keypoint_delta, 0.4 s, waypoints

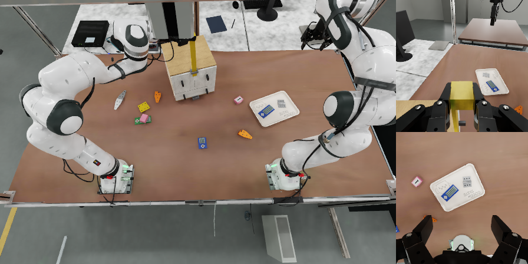R 564 708 780, 0 100 -3, 100 0 -9, 88. L -39 642 804, 90 34 28, 29 1 -96, 30. Camera 1192, -2 91 41, 100 2 0

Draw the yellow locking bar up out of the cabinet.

L503428503491501528509503471
